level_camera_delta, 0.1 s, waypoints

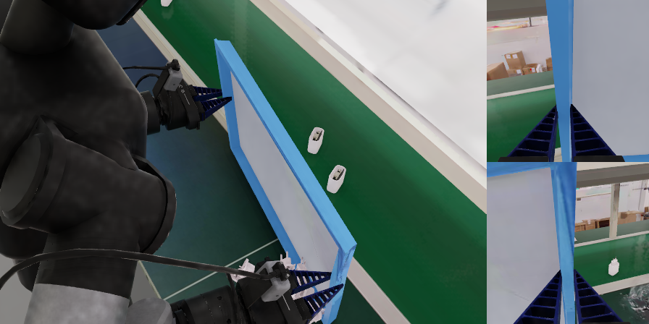R 140 717 384, 92 1 39, 38 11 -92, 18. L -37 739 836, 92 1 38, 38 11 -92, 18. Camera 955, 0 75 66, 100 0 0

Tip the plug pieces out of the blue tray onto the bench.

R485500497500500499482 L489501496502500493482
